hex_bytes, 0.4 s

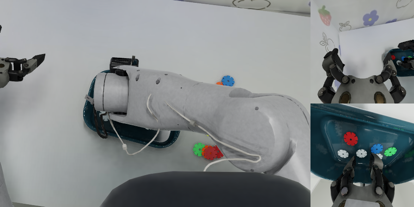R -67 989 168, 0 100 1, 100 0 -5, 40. L -304 802 286, 25 57 78, 95 2 -32, 121. Camera 1020, 0 98 19, 100 0 0

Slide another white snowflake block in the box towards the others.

7F37CF8168097C8801AB3800800800800800800000
